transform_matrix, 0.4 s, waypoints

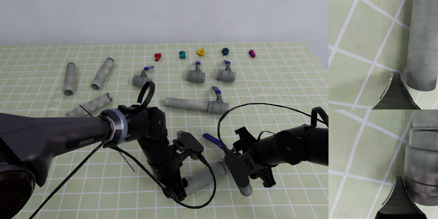R 272 -156 23, 34 18 -92, 84 38 38, 43. L 196 20 28, -27 -25 -93, -85 -39 35, 46. Camera 32 38 551, 62 0 -78, -2 -100 -2
right matrix: -0.422 0.840 0.341 0.272 0.907 0.383 0.177 -0.156 0.018 0.384 -0.923 0.023; gripper: 0.043
left matrix: 0.456 -0.849 -0.269 0.196 -0.884 -0.394 -0.253 0.020 0.108 0.353 -0.929 0.028; gripper: 0.046

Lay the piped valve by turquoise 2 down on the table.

right matrix: -0.415 0.844 0.340 0.272 0.909 0.376 0.178 -0.156 0.023 0.383 -0.924 0.023; gripper: 0.030
left matrix: 0.454 -0.820 -0.349 0.195 -0.883 -0.364 -0.295 0.017 0.115 0.443 -0.889 0.025; gripper: 0.038
